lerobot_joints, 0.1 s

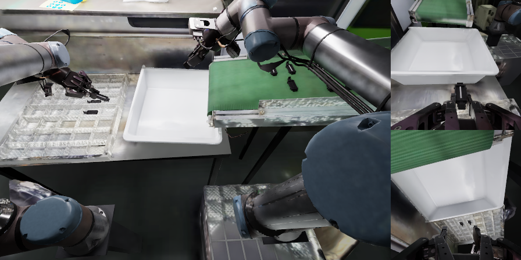R joints 94 -96 106 -119 -55 -59, 484 -26 344, 22 60 -77, -94 35 1, 50. L joints 98 -79 106 -103 -132 -70, 482 370 189, -8 -68 -72, -99 12 0, 22. Camera -112 -1 749, 58 -6 -81, -6 -100 3
{"right_j1.pos": 94.5, "right_j2.pos": -95.9, "right_j3.pos": 105.9, "right_j4.pos": -118.6, "right_j5.pos": -54.6, "right_j6.pos": -58.8, "right_grip.pos": 57, "left_j1.pos": 97.6, "left_j2.pos": -79.2, "left_j3.pos": 105.8, "left_j4.pos": -102.8, "left_j5.pos": -132.4, "left_j6.pos": -69.5, "left_grip.pos": 25}

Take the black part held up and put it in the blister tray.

{"right_j1.pos": 94.4, "right_j2.pos": -96.0, "right_j3.pos": 105.9, "right_j4.pos": -118.5, "right_j5.pos": -54.5, "right_j6.pos": -59.0, "right_grip.pos": 57, "left_j1.pos": 107.8, "left_j2.pos": -72.9, "left_j3.pos": 107.9, "left_j4.pos": -107.4, "left_j5.pos": -130.5, "left_j6.pos": -63.5, "left_grip.pos": 0}
